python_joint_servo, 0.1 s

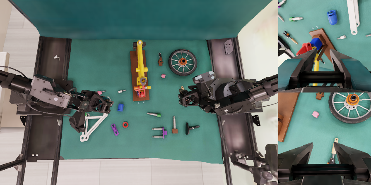R joints 24 -16 53 -44 60 122, 18 -213 120, 55 27 -79, 33 -94 -9, 44. L joints -18 -21 45 22 40 84, -48 149 157, 9 -51 -85, 44 79 -43, 27. Camera -150 25 793, 22 -2 -97, 0 -100 2
right.servo_j([0.410, -0.279, 0.918, -0.772, 1.045, 2.125])
right.gripper.move(0.044)
left.servo_j([-0.314, -0.371, 0.793, 0.388, 0.692, 1.458])
left.gripper.move(0.027)

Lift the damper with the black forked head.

right.servo_j([0.466, -0.200, 0.895, -0.661, 1.041, 2.206])
right.gripper.move(0.045)
left.servo_j([-0.293, -0.403, 0.817, 0.298, 0.636, 1.423])
left.gripper.move(0.028)
